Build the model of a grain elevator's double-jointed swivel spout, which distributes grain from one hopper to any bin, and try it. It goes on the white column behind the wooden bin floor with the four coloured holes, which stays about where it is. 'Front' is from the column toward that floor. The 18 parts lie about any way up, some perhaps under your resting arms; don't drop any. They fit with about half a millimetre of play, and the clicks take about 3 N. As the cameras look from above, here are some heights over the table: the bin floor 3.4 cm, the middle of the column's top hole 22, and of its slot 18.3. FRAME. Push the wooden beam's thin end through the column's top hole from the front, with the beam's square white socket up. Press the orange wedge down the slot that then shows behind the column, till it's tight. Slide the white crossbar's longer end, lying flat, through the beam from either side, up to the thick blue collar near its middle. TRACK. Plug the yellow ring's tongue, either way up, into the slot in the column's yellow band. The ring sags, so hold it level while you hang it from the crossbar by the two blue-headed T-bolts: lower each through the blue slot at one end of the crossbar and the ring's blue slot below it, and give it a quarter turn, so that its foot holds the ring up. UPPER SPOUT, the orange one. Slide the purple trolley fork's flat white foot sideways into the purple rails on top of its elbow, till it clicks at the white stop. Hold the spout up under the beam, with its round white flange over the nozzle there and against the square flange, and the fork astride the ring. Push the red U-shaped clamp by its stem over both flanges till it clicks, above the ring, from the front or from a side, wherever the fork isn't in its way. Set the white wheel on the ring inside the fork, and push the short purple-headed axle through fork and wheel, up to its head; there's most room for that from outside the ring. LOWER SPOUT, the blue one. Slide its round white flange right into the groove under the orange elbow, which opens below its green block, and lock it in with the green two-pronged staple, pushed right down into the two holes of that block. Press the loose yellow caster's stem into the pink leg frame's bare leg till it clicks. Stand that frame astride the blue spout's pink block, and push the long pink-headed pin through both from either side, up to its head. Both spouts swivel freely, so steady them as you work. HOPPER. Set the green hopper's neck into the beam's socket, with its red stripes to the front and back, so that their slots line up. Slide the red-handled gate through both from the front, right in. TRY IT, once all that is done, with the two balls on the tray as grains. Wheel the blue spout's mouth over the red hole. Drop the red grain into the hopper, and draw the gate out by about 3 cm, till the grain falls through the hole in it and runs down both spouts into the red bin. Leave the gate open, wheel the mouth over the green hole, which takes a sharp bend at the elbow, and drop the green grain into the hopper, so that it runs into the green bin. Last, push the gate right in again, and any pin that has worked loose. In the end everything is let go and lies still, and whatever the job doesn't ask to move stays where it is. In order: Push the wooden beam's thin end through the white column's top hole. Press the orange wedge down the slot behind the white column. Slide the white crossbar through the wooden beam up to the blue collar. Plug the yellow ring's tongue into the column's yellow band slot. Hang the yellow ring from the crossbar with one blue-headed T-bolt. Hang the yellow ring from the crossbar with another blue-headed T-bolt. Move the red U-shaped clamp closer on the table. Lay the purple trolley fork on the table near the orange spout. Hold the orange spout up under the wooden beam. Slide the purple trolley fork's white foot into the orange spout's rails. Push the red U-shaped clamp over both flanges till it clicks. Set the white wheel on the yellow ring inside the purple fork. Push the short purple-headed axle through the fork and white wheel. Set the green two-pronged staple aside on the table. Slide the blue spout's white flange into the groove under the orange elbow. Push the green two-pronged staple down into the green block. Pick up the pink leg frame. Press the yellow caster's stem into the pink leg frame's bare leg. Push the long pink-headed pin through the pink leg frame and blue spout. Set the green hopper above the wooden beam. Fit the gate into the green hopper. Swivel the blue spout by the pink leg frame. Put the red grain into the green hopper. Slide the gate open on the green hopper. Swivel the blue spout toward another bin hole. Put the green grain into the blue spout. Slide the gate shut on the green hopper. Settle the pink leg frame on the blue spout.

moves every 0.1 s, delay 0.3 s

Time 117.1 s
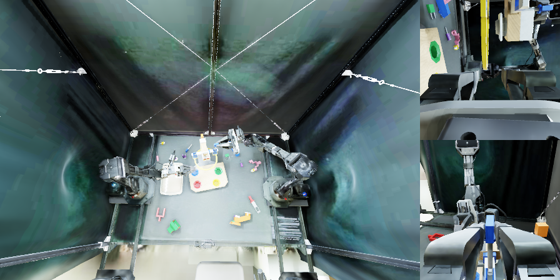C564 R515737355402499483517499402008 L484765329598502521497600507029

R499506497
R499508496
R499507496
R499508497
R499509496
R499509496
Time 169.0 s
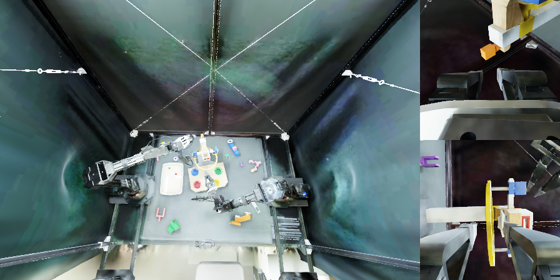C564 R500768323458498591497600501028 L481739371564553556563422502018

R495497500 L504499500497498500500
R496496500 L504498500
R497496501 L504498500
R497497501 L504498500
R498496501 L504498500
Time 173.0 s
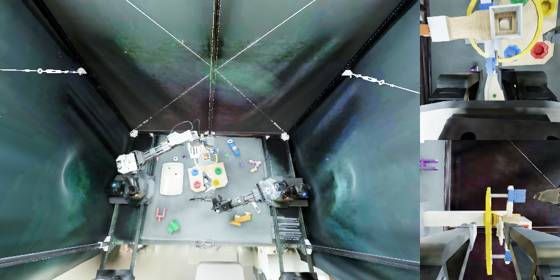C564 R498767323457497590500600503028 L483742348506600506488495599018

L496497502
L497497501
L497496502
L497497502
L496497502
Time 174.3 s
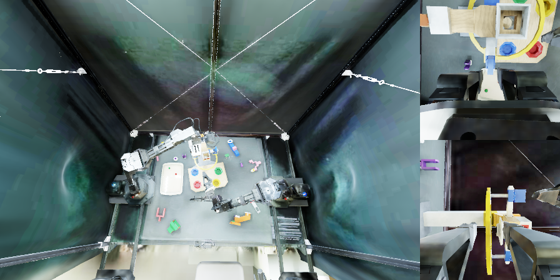C564 R498767323457497590500600503028 L483742349502600500480500598018

hold
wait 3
L500503499
L500507500
L501509499
L501508500
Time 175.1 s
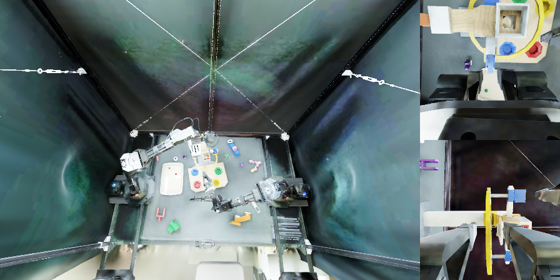C564 R498767323457497590500600503028 L482742348503600501480500598018

L501509499
L500508500
L500509500
L500509500
L501509500
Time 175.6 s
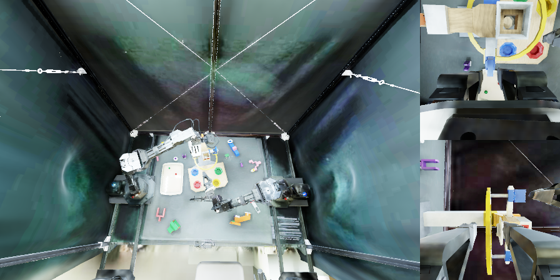C564 R498767323457497590500600503028 L482745348503600501480500598018

L501510499
L501510499
L501509500
L500507500
L500505500
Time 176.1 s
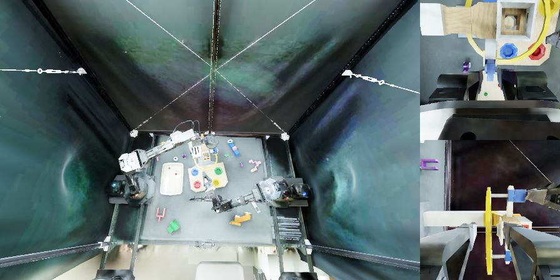C564 R498767323457497590500600503028 L483749348503600500480500598018

L500504500
L500503500
L500502500
hold
hold
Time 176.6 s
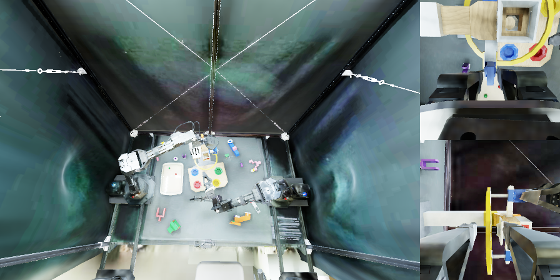C564 R498767323457497590500600503028 L483751348503600500480500598018

hold
L500500500500500500482
L500501500500500500482
L500500500500500500492
L500500500500500500492
L500501500499500500492
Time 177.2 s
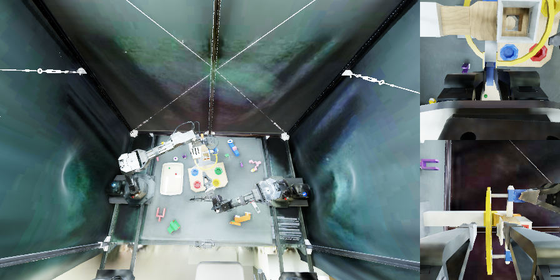C564 R498767323457497590500600503028 L483751348503600500480500598008

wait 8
L500501500500501501492
L501502499500502502492
L500503500
L501503500
L502502499
L502502500
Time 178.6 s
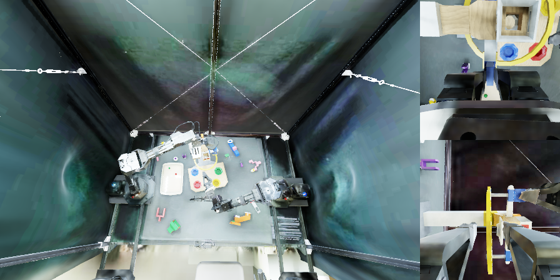C564 R498767323457497590500600503028 L482751348503600500481501598009

L502503500
L502503499
L502502499
L502502500
L501502500
hold
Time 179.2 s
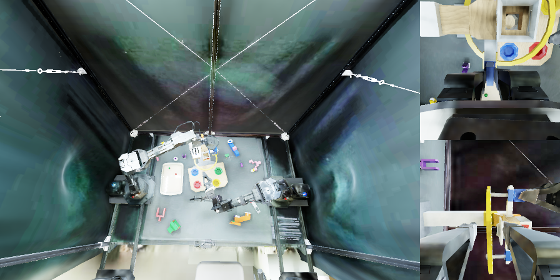C564 R498767323457497590500600503028 L482751348502600500481501598009

hold
L501502499
hold
hold
hold
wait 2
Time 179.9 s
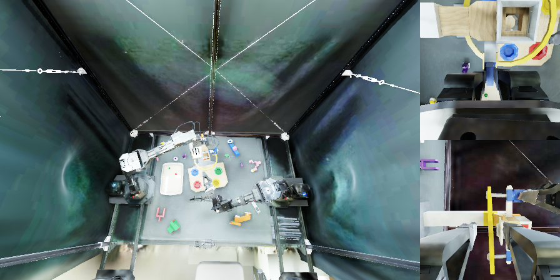C564 R498767323457497590500600503028 L483752348501600500481501598009

hold
R498499504500501501500
R496498509
R493497514500502501500
R491498518
R491498517
R492501513
R493502510
R493503508
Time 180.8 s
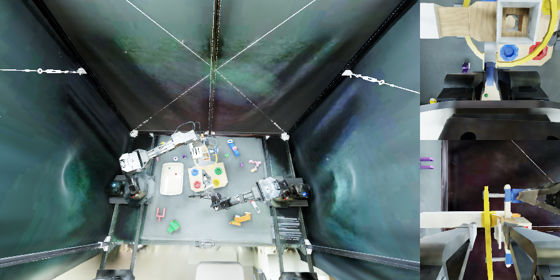C564 R496766328459497591498600503028 L483752348501600500481500598009

R493503508
R493503509501500500500
R494503508
R494504508
R494503506
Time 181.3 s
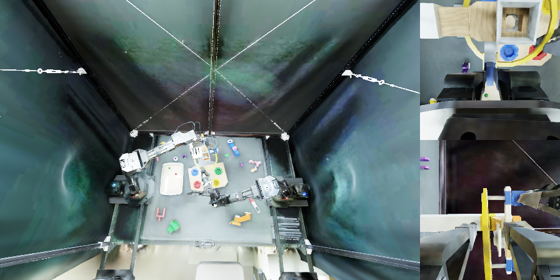C564 R495766331459496591498600503028 L483752348501600500481500598009

R495503505
R497503503
R497503502
R497503502
R496503502
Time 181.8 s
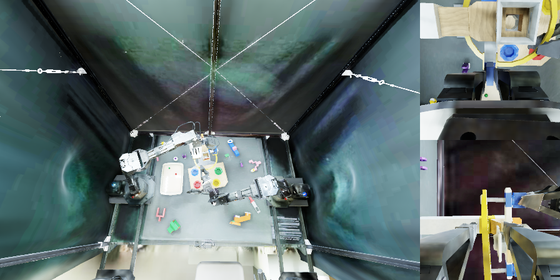C564 R494766333459496591498600504028 L483752348501600500481500598009

R498502502
R499502501
hold
hold
hold
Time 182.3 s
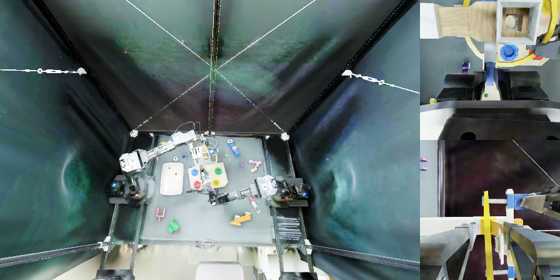C564 R493766333459496591498600504028 L483752348501600500481500598009

hold
R500496501
R500495501
R500495500
R500493499
R500490499
R500491499
R501489500
R501487500
R501488499
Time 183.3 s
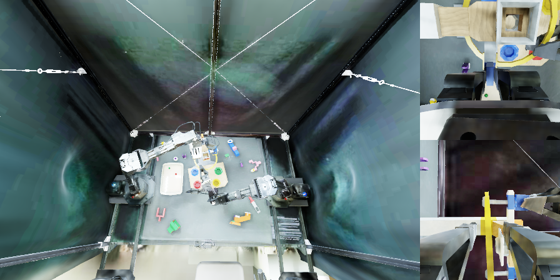C564 R493766334459496591499600504028 L483752348501600500481500598009

R501486499
R501486499
R501487499
R501488499
R501488499
